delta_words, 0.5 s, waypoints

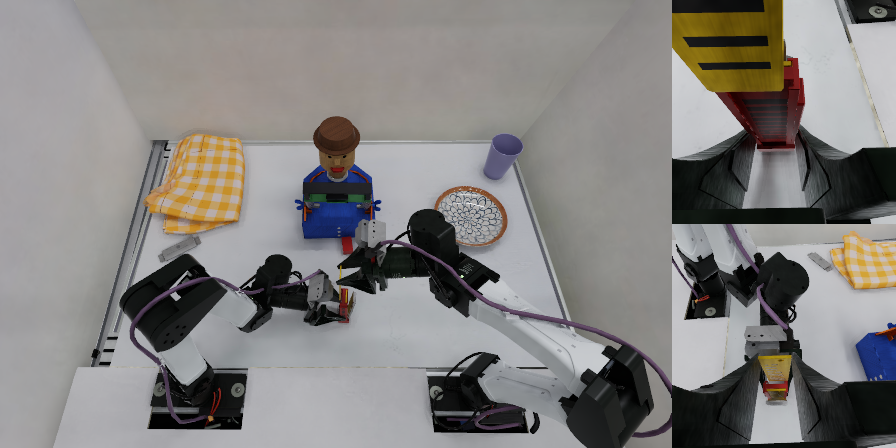R -1 698 320, -97 22 6, 6 -1 100, 30. L -2 888 316, 97 26 -5, -6 1 -100, 40. Camera 935, -2 85 53, 100 2 0

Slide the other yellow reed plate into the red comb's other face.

R right 1 down 7 near 1 tipnear 1 tipright 1 close 30 L right 0 tipaway 0 close 10
